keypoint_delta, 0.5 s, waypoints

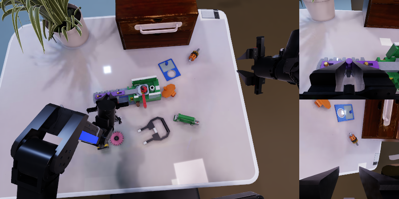R 297 499 280, -24 81 54, -15 -58 80, 39. L -196 677 238, -14 49 86, 99 0 16, 13. Camera 759, -2 95 30, 100 2 0

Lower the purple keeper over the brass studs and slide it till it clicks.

R500500500499497503500502496 L491501502482499498509498501
